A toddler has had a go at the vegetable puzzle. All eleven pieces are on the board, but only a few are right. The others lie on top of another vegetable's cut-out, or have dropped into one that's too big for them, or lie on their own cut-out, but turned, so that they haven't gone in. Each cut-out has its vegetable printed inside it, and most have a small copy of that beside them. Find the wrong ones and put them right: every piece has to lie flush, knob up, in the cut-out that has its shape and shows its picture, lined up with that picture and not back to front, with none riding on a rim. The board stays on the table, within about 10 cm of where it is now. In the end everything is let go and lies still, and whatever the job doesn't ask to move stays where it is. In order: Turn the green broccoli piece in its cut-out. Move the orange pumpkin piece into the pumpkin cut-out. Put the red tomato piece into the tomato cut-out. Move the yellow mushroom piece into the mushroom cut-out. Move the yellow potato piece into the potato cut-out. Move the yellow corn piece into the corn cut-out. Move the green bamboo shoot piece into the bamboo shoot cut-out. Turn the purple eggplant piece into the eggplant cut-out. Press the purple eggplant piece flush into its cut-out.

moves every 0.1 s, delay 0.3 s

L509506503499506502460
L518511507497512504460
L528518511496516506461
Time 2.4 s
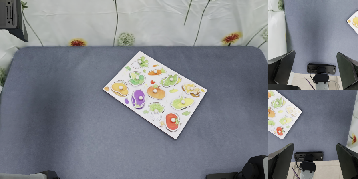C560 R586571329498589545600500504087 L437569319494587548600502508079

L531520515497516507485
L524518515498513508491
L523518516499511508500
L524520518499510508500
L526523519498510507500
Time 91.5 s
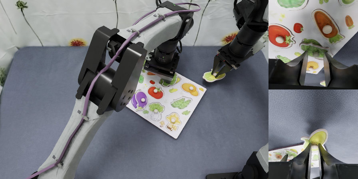C560 R575635346500600500556500417013 L534643346499600501532499595032

L502500498
L501500499
hold
hold
hold
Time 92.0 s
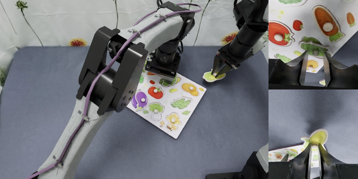C560 R575635346500600500556500417013 L535643346500600501531500595032

L500501500500500500468
L500501500500500500468
L500501500500500500484
L500501500500500500487
L500501500500500500487
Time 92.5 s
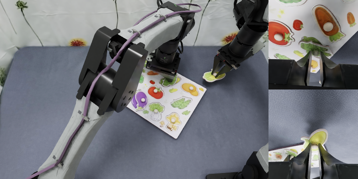C560 R575635346500600500556500417013 L535643346500600501531500595013

L499501500500500500487
L500492500
L500484500
L501477497500506500490
L501471494500512500490
L504475478499517501490
L506481463498520503490
L508485452498521503490
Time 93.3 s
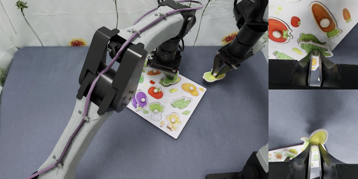C560 R575635346500600500556500417013 L536638347501600503533497594013

L510478452500521501490
L509468472504516497490
L510470481506514495490
L509476487506513495490
L508479486506513495490
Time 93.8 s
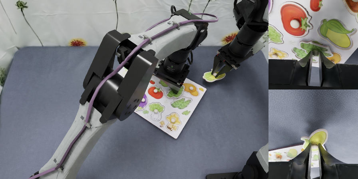C560 R575635346500600500556500417013 L540641330495600496553506584013

L508482492506514495490
L508482496506514494490
L507483501506513494490
L505484501506512495490
L504486502505509496490
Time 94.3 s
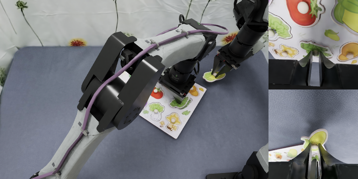C560 R575635346500600500556500417013 L542642323496600497565505576013

L504490502505507496490
L504492503504505497490
L504493503504504497490
L504493503504503497490
L503493503504503497490
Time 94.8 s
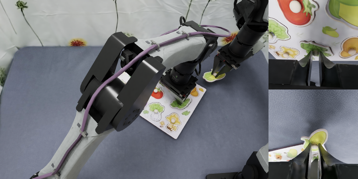C560 R575635346500600500556500417013 L542642323498600499570503571013

L503493503504503497490
L503493503503503498490
L503493503503503498490
L503493503503503498490
L503493503503502498490
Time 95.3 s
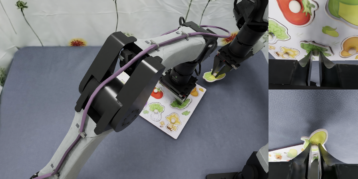C560 R575635346500600500556500417013 L542642323498600499571502571013

L503493503503501498490
L503494503503501498490
L503494503
L502494503
L502495502
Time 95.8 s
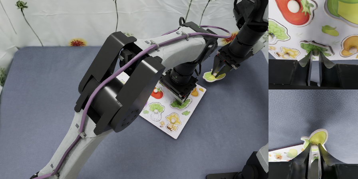C560 R575635346500600500556500417013 L542642323499600500572501569013

L500495501
L498495500
L496496499
L496496499
L496497499
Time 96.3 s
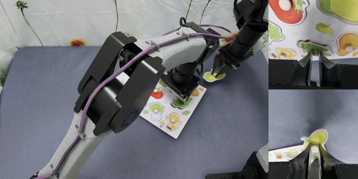C560 R575635346500600500556500417013 L544642324501600502573497568013

L496498499
L496500498
L496501498
L496501498
L496501498
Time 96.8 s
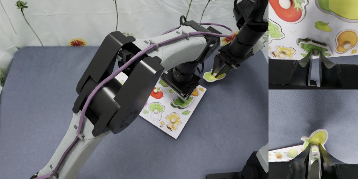C560 R575635346500600500556500417013 L544641324502600503573496568013

L496501499
L497501500
hold
hold
hold
hold
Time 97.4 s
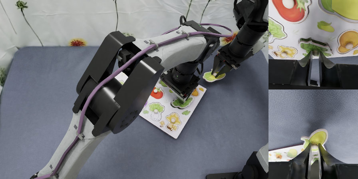C560 R575635346500600500556500417013 L543641323501600502573498568013

L499501502
L497502503
L498502503
L499502502
L499502502
L499502502
L499502502
L499502502
L499502502
L499502502
L499502501
L500502501
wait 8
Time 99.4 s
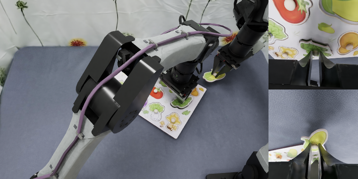C560 R575635346500600500556500417013 L543641324501600502573498568013

L502502499
L503502498500501500490
L503502498
L502502498
L502502499
L503502499
L502502499
L502502499
L501502500
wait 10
L499504499499500501508
L498507498
L498509498498500502500
L498507498
L499504499
hold
hold
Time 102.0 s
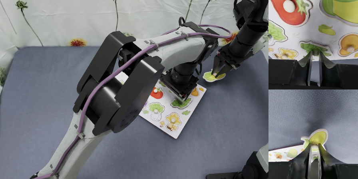C560 R575635346500600500556500417013 L543643323500600501573499568014

hold
hold
hold
L500500498
L500498497
L499498498
L499498498
L499498498
L499498498
L499498498
L499498498
L499500498
L499503498
L499503498
L499503498
L499503498
L499503498
L499503498
L499503498
L499503498
L499503498
L499503498
L499502498
L499502498
L500502499
L500502499
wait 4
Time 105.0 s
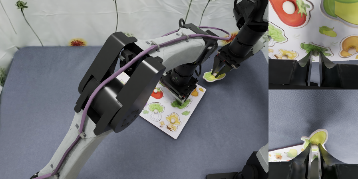C560 R575635346500600500556500417013 L543643323499600501573500568014

L500500500500500500519
L500500500500500500519
L500498500500500499513
L502496502
L502496502
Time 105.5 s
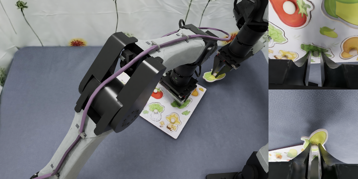C560 R575635346500600500556500417013 L542644322498600500573501568032

L502496502
L502488502
L501481502
L499474502501498499500
L496467503501496499500
L481467504501494499500
L468467507501493498500
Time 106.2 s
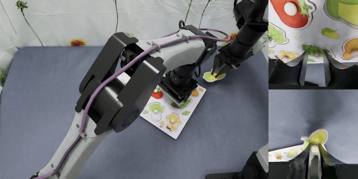C560 R575635346500600500556500417013 L542644322498600500573501568032

L469467506502494497500
L464468512504493496500
L463473513504494495500
L465478511505495495500
L466478515506496494500
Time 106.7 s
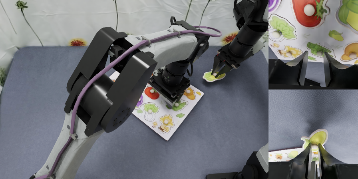C560 R575635346500600500556500417013 L530640321494600495567507573032

L467478518507497493500
L471479518508497493500
L474483517508497493500
L480486515508497494500
L485488515508498494500
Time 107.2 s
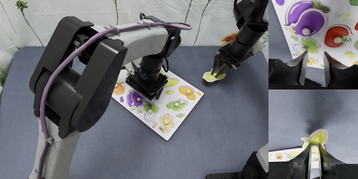C560 R575635346500600500556500417013 L515640322494600493562509578032

L493491515508498494500
L498492515508499494500
L502492514508499494500
L503491514508499494500
L503491514508499495500
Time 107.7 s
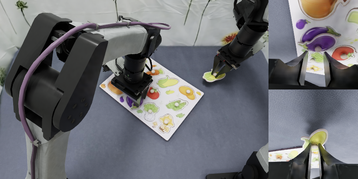C560 R575635346500600500556500417013 L507643322495600493558509581032

L503494514507499495500
L503497514507499495500
L503499514507499495500
L502498514506499495500
L502498513505499496500
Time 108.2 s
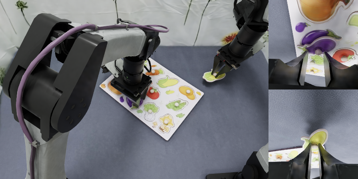C560 R575635346500600500556500417013 L507643322495600494558507581032

L502498513505499496500
L502498513505499496500
L502498513505499496500
L502498513505499496500
L502498513506499497500
L502498512506499498500
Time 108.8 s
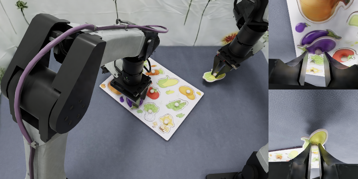C560 R575635346500600500556500417013 L507643322497600494558507581032

L502498512506499498500
L502498512506499499500
L502498512506499499500
L502498512506500499500
L502498512506500499500
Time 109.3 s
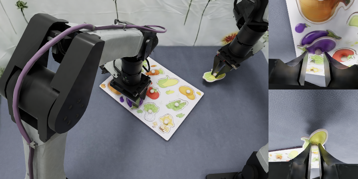C560 R575635346500600500556500417013 L507644322498600494558506581032

L499495511506504498500
L497493510506509498500
L497493510505508498500
L497493509505506499500
L498493508504503499500
L498493508504501500500
L498495507504501500500
L498497507504500500500
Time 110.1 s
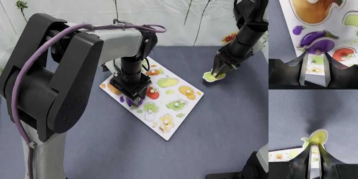C560 R575635346500600500556500417013 L507644323499600496564504577032

L498497507504500500500
L498497506503500500500
L498497506503500500500
L498497506503500500500
L498497506503499500500
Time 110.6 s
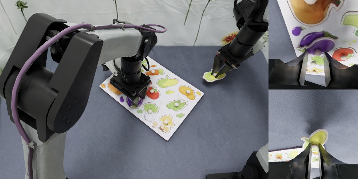C560 R575635346500600500556500417013 L507644323499600496565503576032

L498497506503499500500
L498497506503499500500
L499497505
L499497502
L499497500
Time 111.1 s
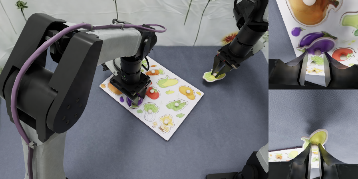C560 R575635346500600500556500417013 L507644324500600498565502576032

L499497499
L500497498
L500497497
L501497497
L501498497
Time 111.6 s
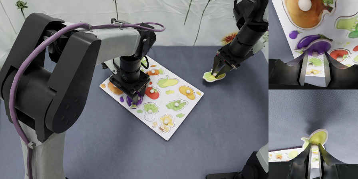C560 R575635346500600500556500417013 L506644326500600500564500577032

L501498497
L501498497
L501498497
L501498497
L501499497
L501499497
L501499497
L501499497499500500467
L501499497499500500467
L501499498499500500484
L501499499499500499488
